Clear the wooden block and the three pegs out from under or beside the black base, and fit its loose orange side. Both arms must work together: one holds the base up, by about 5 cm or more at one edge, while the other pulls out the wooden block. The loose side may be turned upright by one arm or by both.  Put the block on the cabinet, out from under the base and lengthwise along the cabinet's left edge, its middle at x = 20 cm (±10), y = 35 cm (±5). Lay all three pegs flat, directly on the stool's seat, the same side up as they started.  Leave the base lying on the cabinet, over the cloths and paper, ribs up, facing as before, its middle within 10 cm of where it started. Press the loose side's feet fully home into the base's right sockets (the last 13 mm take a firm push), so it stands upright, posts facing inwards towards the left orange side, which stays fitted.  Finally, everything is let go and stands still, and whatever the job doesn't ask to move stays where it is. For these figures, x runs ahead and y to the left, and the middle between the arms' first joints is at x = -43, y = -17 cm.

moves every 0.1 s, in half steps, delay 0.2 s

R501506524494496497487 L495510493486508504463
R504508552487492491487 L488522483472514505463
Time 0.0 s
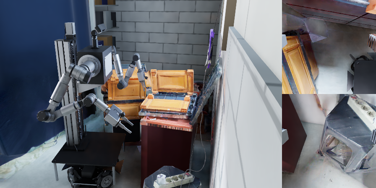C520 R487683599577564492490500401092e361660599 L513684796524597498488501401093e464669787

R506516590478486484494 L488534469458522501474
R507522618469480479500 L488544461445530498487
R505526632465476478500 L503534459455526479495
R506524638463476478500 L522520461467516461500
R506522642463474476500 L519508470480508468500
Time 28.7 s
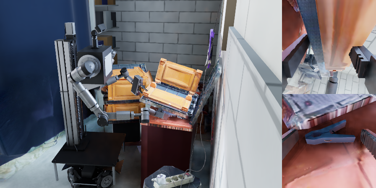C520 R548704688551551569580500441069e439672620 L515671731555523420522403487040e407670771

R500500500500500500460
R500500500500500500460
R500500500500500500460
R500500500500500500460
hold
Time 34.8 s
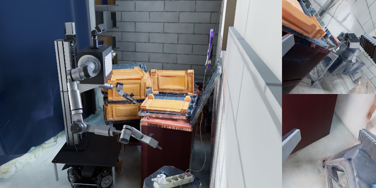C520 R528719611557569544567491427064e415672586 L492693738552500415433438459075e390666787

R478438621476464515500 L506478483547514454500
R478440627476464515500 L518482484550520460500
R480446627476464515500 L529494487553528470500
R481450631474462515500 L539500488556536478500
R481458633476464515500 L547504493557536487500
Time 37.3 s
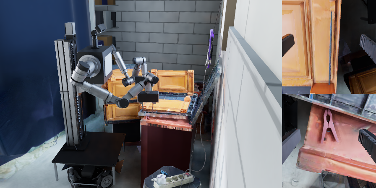C520 R515694685501598521600499497064e468651629 L512684740504600495405505531075e483657782

R500518502500500502471
R498536504500500502471
R498538504500500500481
R498532504500500500494
R498528504
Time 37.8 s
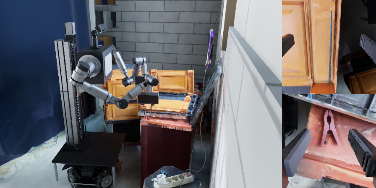C520 R515698686501598521600500497040e467652629 L512684740504600495405505531075e483657782

R500526504
R500524504
R500522504e487510512
R500512502e489506511
R498502502
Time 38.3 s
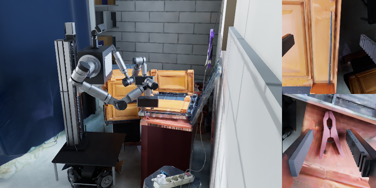C520 R515705687501598521600500497037e465654629 L512684740504600495405505531075e483657782

hold
hold
R500500500500500500463
R500500500500500500463
R500500500500500500473
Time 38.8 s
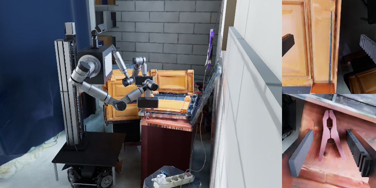C520 R515707687500598521600500497031e464655630 L512684740504600495405505531075e483657782

R500500500500500500479
R500500500500500500479
R500500500500500500479
R494492487
R491484473
R492468469
R495454470
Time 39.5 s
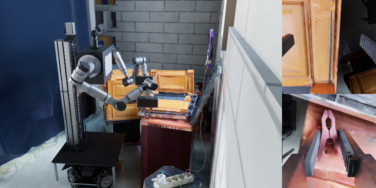C520 R514705686501598521600500497021e464655630 L512684740504600495405505531075e483657782

R496462478
R498476484
R499488492
R500496498
hold
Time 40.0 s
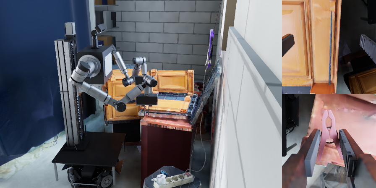C520 R512697680500598521600500498021e465655626 L512684740504600495405505531075e483657782

hold
R507500477500514500490 L504514496
R515498454500526500490 L505528489498502498500
R525504417500542500490 L505532491
R532508390500558500490 L503532494
R533532382500564500490 L502530496
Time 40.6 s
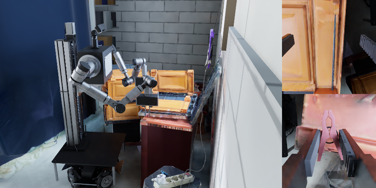C520 R515696673504598521599500483021e464656622 L513687738505600494405507532075e482658783

R532550390500564500490 L502528498
R530560388500566502490 L502528500
R530562390500566500490 L500528500
R530564390500566500490 L500526500
R528564394500564500490 L502522500
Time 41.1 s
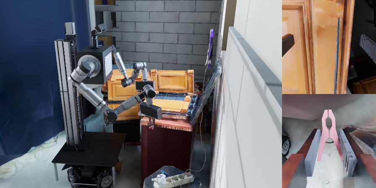C520 R523705646514598516576501435021e456663611 L513694737505600493405507532075e480660786

R530564392500564500490 L500512500
R530564390500564500490 L500504500
R530564390500566500490
R528562392500566502490
R527556402500560500490
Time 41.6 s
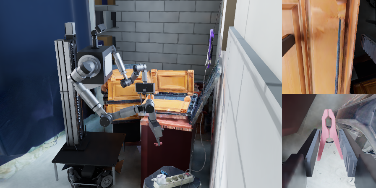C520 R531722617521598506523501403021e449666604 L514698737505600494405507532075e479662788

R526554408500554500490
R520544429500540500490
R516534448500530500490
R511534469500516500490
R506536479
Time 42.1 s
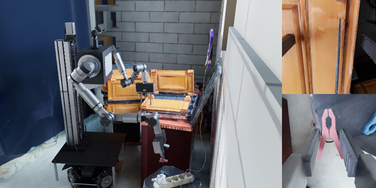C520 R538739591519598494468501405021e453663601 L514698737505600494405507532075e479662788

R502532486
R503528490
R504516496
R502504500
hold
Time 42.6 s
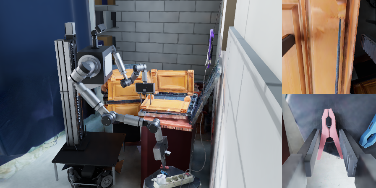C520 R539747587519598493463501407021e455662599 L514698737505600494405507532075e479662788

hold
hold
R509500495
R521500490
R523500489
R521498490
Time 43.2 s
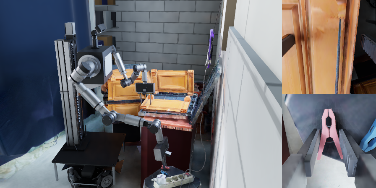C520 R541747586519598493463501407021e457660599 L514698737505600494405507532075e479662788

R511498495
R504498500
hold
hold
R500500500500500500514 L498500500500500500460
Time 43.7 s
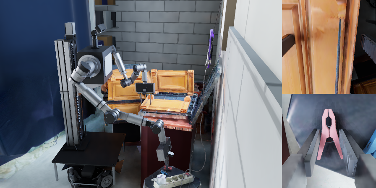C520 R545747584519598493463501407021e461657598 L514698737505600494405507532075e479662788

R500500500500500500509 L500500500500500500460
R500500500500500500505 L500500500500500500460
L500500500500500500460
L500500500500500500460
L500500500500500500460
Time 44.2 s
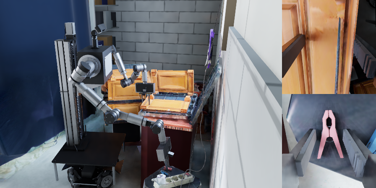C520 R545747584519598493463501407030e461657598 L514698737505600494405507532051e479662788

L500500500500500500460
R498482518500506498500
R498462538502512496500
R496436573505516491500
R493414597507520487500
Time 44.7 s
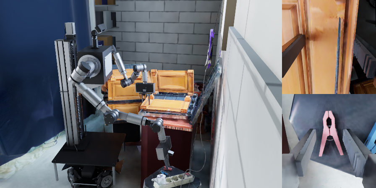C520 R544744586520598492460501408030e459659600 L514698737505600494405507532051e479662788

R489410614508520483500 L500488502490500503490
R487414614508520479500 L498474502483502506490
R484414621509518477500 L498470504479502506490
R484414623509516475500 L501468506477502507490
R486414620509516471500 L501470506479502508490
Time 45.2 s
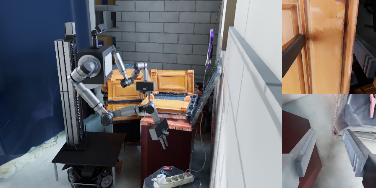C520 R543721613534594494444515418030e449667614 L513695738502599485406506532051e478662790

R482416625509516471500 L501470508479502508490
R482420627511514471500 L501468510477502507490
R486422626515510470500 L501470510477502507490
R485426633518506466500 L501474510481500506490
R485432631522504463500 L501478508483502506490
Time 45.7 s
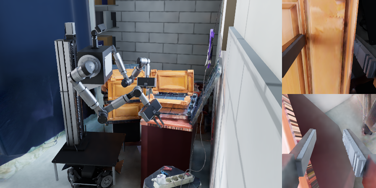C520 R539699645557582495440538430030e435671634 L513687740494593465405506532051e478663794

R486440639528496461500 L500486504490502503490
R488448640533490458500
R494458644540480459500
R502462643544470461500
R507474616539468471500
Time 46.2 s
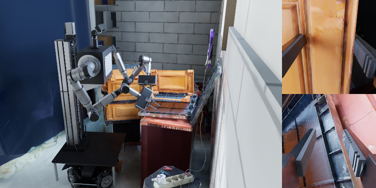C520 R536681683583554516463574444030e417672643 L513683741491589456405506531051e477663796

R509482594532470480500e532514444
R513488559521478488500e535508458
R508494537513486494500
R506494517506494497500
hold
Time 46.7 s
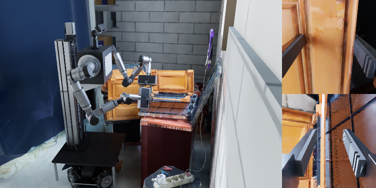C520 R538676709583527549492593464030e418676632 L513683741491589456405506532051e477663796

hold
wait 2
R513508509502500500500
R526518519504500500500
R533514522
R531508523
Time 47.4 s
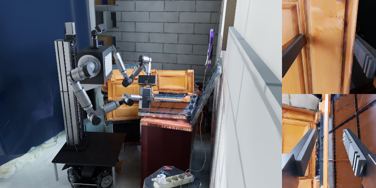C520 R541677711583525550493594465030e421676631 L513683741491589456405506532051e477663796

R528506519
R526506515
R515502508
hold
hold
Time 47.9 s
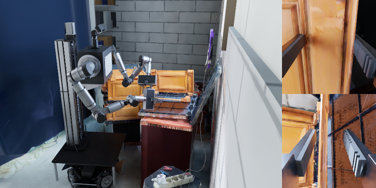C520 R548680716583525550493594466030e428674633 L513683741491589456405506532051e477663796

hold
R500498500500500500470
R498500500500500500470
R500500502500500498480
R500498500500500498493
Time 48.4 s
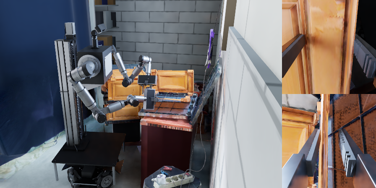C520 R548679716583524551493594466019e428674633 L513683741491589456405506532051e477663796

R500500500500500500494
R500500500500500500494
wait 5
L500500500500500500526
L500500500500500500526
L500500500500500500521
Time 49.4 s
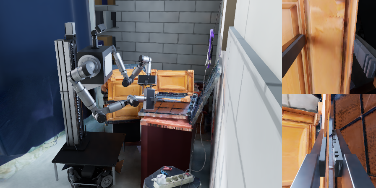C520 R548679716583524551494594466006e428674633 L513683742491589456405506532053e477663796

L500500500500500500508
hold
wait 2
L495484509490494501500
L490466517482488500500
L481452526470482501500
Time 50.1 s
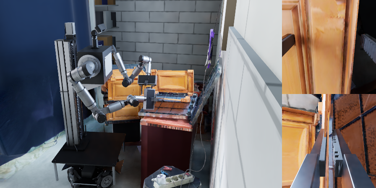C520 R548679716583524551493594466006e428674633 L514682741492589454405507531076e476664796

L473442531460476501500
L471458525458472503500
L468476518460472507500
L471488513465476508500
L473496511467480510500
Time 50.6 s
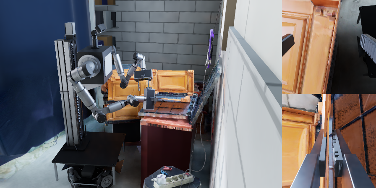C520 R548679716583524551493594466006e428674633 L509670748502572431402513511076e466669798

R498478500496500502494 L481500508475486507500
R496454500490502503494 L487502506485492506500
R494432497485502506494 L494500503492496503500e488502485
R491422491479502508494 Le500500486
R489418475471504511494
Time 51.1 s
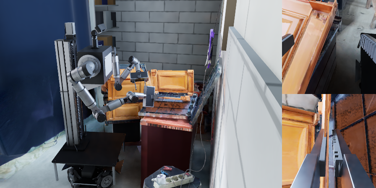C520 R547676716583527549493592461006e428673636 L503669750510552415401507492076e449675796

R484424464465504514494
R483426460463504514494
R483430458463504514494
R483436456463504512494
R483440456461504512494
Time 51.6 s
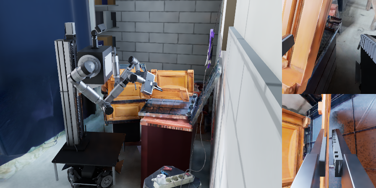C520 R543654707579552534481572433006e441662650 L503669750511551415401506491076e449675794

R483452454461504514494
R483460454461504514494
R485468453461504512494 Le505498487
R484474451461504512494e551442502 Le506498485
R487482457461504512494e542446501
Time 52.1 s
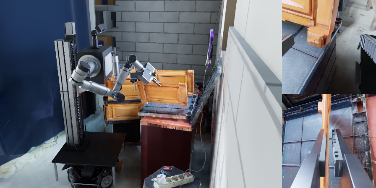C520 R539642694571570509472539412006e458645658 L503669750511551415401506491076e449675794

R492492463463504512494
R496504478475504509494
R499512492483504506494
R500508498492502503494
hold
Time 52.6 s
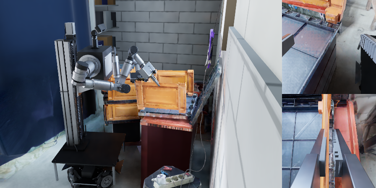C520 R536640685563576484467508406006e466634659 L503669750511551415401506491076e449675793

hold
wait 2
R502502498500502498494
R501504494500502496494
R502510496
R502518502
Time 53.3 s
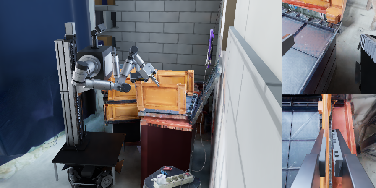C520 R536640686563575482467506406006e466634659 L503669750511551415401506491076e450675792

R502518504
R502518504498500500494e485512510
R502514502e485508510
R500512502
R500512502
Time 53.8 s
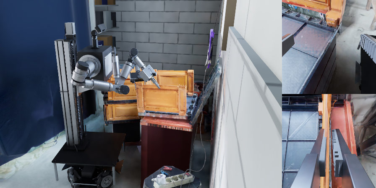C520 R537645685564575481467504406006e464637659 L503669750511551415401506491076e450675792

R500510502
R502510502
R502510502
R500510502
R498510500
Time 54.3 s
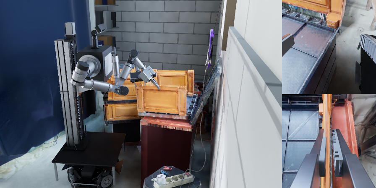C520 R537646686565574481467505406006e462638659 L503669750511551415401506491076e450675792

R500500500
R500500500
hold
hold
hold
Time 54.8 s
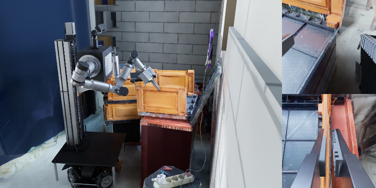C520 R537648685564574481466505406006e462639659 L503669750511551415401506491076e450675792

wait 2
R500504500
R500508500
R500508500
R500508500
R500508502
R500508502
R502508500
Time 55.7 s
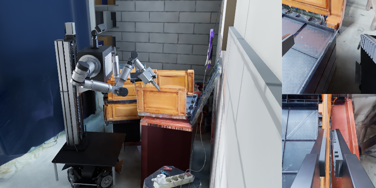C520 R537649686564574481466505406006e462640659 L503669750511551415401506491076e450675792

R500508500
R498506502
R498506502
R500506502
R498506502
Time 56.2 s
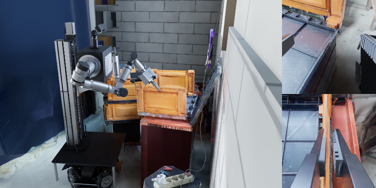C520 R538649686565573481466505406006e461641659 L503669750511551415401506491076e450675792

R498504502
R500500500
hold
R498502500
R498500500
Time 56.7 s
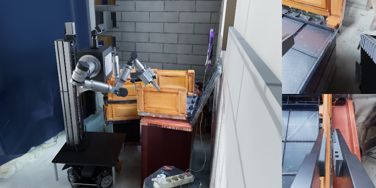C520 R538649686565573481467505406006e461641659 L503669750511551415401506491076e450675792

R496498500
R496498498
R498498498
hold
hold
hold
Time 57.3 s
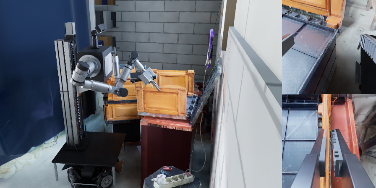C520 R538649685565574481467505406006e462640658 L503669750511551415401506491076e450675792

hold
hold
R500498500
R500494498
R500494498
R500492500
R500494500
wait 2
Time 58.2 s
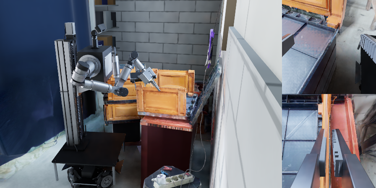C520 R537649685564575481466505406006e462640658 L503669750511551415401506491076e450675792

hold
R500500500500500498540
R500500500500500498540
R500500500500500500535
R500500500500500500522
R500500500500500500509
hold
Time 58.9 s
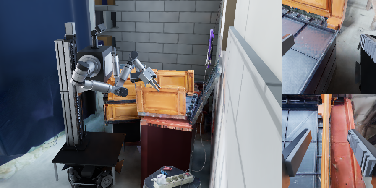C520 R537648685564574481466505406040e462640659 L503669750511551415401506491076e450675792

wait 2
R496490498506500497500
R492478497513500494500
R480462482515498494500
R470448467514498496500
R470466445512500497500
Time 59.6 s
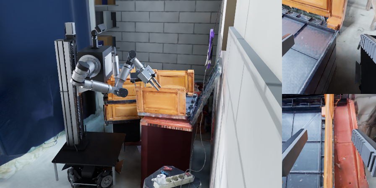C520 R536644685567573486467512406049e462641657 L503669750511551415401506491076e450675792

R472488427511500495500
R473498425510500497500
R476500430508500499500
R482500452506500499500
R488500467504500498500e491514493
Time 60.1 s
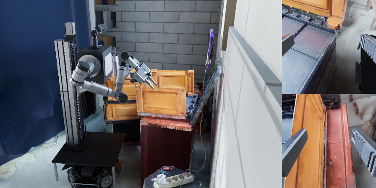C520 R528638669569572495469523408049e463646650 L503669750511551415401506491076e450675792

R494500485e490508503
R500500496
hold
hold
hold
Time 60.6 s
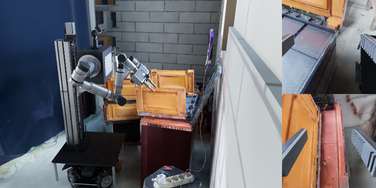C520 R526638662570571496469526409049e462648647 L503669750511551415401506491076e450675792

hold
hold
hold
hold
hold
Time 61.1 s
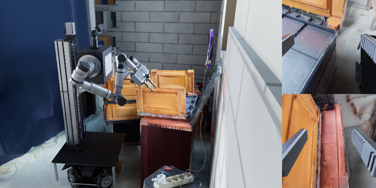C520 R526638662570571496469526409049e462648647 L503669750511551415401506491076e450675792

hold
hold
hold
hold
hold
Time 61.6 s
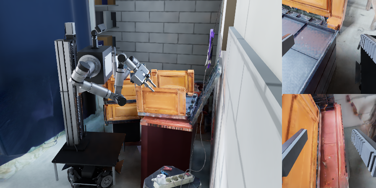C520 R526638662570571496469526409049e462648647 L503669750511551415401506491076e450675792

done
